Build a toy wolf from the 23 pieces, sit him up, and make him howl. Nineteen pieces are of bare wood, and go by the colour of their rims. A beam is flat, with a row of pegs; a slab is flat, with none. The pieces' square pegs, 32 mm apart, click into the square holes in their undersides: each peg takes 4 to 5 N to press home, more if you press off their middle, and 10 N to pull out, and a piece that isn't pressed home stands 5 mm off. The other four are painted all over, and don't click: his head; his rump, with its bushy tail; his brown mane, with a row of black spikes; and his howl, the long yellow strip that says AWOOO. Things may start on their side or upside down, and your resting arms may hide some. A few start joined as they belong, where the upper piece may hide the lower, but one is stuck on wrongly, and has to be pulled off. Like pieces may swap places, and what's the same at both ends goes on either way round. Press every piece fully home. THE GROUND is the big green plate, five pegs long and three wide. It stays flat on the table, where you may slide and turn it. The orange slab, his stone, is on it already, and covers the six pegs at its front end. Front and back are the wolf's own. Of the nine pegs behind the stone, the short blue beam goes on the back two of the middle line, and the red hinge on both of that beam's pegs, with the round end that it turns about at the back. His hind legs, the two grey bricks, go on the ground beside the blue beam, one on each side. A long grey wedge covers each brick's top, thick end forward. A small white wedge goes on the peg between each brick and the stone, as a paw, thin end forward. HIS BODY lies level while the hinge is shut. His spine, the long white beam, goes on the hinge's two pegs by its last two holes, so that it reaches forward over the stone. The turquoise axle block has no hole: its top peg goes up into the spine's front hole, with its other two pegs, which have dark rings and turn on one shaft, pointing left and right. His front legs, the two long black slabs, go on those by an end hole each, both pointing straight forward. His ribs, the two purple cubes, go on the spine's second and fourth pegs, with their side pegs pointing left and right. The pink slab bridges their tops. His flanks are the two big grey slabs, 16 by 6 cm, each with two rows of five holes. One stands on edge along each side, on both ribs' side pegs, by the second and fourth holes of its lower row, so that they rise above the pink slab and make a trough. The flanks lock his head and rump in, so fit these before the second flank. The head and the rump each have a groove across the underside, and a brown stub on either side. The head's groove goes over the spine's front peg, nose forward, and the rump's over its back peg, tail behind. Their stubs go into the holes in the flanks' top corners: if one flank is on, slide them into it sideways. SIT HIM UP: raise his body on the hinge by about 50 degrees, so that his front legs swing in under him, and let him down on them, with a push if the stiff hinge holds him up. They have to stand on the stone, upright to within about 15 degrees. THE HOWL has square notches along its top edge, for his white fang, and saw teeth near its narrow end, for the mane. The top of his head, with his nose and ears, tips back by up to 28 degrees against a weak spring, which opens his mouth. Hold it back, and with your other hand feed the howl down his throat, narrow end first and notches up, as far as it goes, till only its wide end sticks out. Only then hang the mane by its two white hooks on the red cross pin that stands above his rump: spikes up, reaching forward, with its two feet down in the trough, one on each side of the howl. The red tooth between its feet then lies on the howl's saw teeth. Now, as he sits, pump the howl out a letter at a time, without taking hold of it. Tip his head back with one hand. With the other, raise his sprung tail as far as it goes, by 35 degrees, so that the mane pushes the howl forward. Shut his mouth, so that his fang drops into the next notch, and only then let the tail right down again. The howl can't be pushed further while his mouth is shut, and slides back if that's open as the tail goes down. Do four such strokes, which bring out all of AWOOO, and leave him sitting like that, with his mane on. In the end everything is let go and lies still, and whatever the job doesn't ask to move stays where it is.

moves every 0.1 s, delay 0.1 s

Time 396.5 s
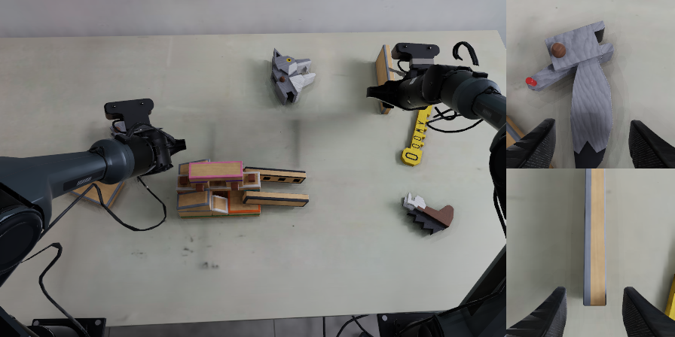C564 R579668371501586551600501495039 L441670337465582545592522532055

R498516505
R499515504
R499515504
R499515504
